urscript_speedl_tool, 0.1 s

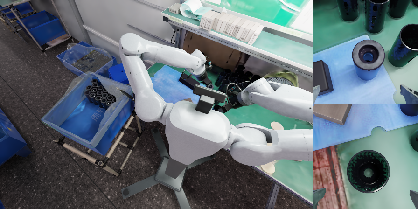R 393 707 459, -20 94 29, 82 0 58, 77. L 304 683 636, 48 84 26, 48 0 -88, 76. Camera 860, 0 83 56, 100 0 0

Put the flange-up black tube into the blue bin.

speedl(in_tool([-0.005, 0.004, -0.002, 0.00, 0.00, 0.00]), a=5) # right
rq_move(22) # right
speedl(in_tool([0.008, 0.025, 0.099, -0.02, -0.01, 0.02]), a=5) # left
rq_move(21) # left
